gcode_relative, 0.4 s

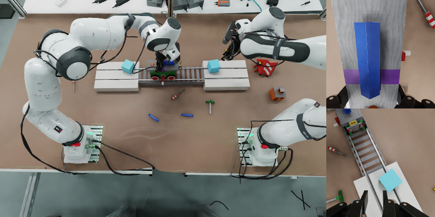R 406 -301 262, 12 29 -95, 91 -41 -1, 29. L 419 78 153, 0 26 -96, -100 -2 0, 77. Camera -248 14 1157, 36 2 -93, 1 -100 -2

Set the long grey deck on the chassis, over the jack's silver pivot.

T1 G91 G1 X0.0 Y0.0 Z0.0 A0.0 B0.0 C0.0 S28.3
T2 G91 G1 X1.2 Y0.1 Z-0.5 A0.0 B0.0 C0.0 S36.5
